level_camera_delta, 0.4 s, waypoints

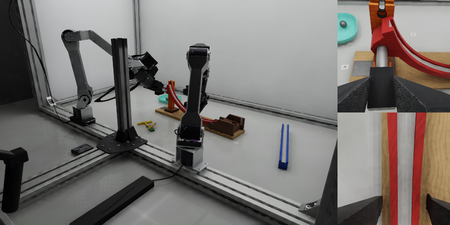R 124 458 1150, -12 98 13, 70 -1 72, 48. L -48 358 1227, 53 66 54, 72 -1 -69, 26. Camera 500, 0 36 93, 100 0 0

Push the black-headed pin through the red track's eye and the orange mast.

R500500500500500500501 L509500508500501499474
